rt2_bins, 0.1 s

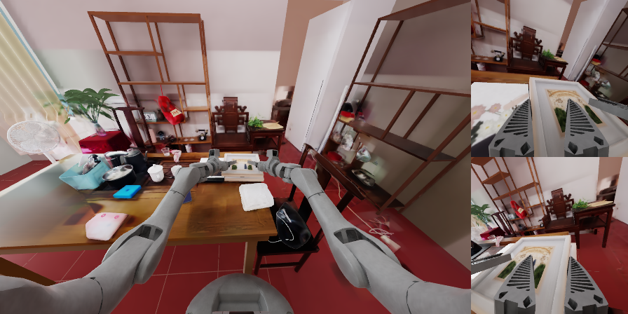R 782 -113 109, 84 34 -43, 24 -93 -27, 90. L 783 66 110, 83 -36 -43, -26 -92 28, 91. Base. Camera 45 25 632, 84 0 -55, 0 -100 0

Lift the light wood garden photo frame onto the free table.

0 124 130 128 128 127 128 66 124 130 128 128 128 128 66 128 128 128
